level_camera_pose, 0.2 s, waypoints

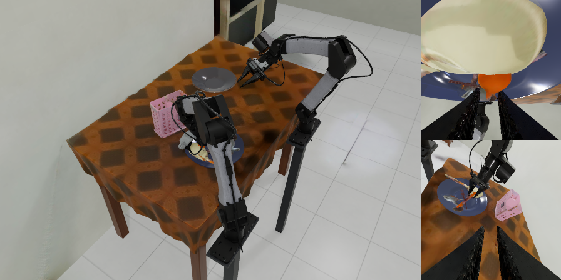R 125 764 1164, -76 47 -46, -65 -51 56, 24. L -7 931 984, 43 88 22, -40 -3 92, 31. Camera 983, 0 68 73, 100 0 0
R531691541424547454435449556024 L498733496543588522460497592031

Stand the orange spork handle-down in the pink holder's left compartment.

R531691541424547454435448555024 L498733496543588522460497592000
